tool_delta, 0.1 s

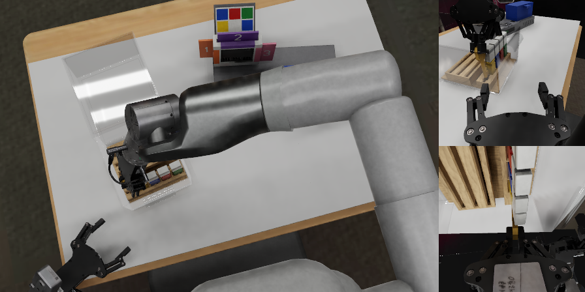R -182 963 175, -32 92 -22, 41 -7 -91, 7. L -210 984 64, 71 9 70, 70 1 -71, 68. Camera 1058, 0 97 25, 100 0 0

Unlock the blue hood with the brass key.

R485501462501500500493 L500500500500500500501
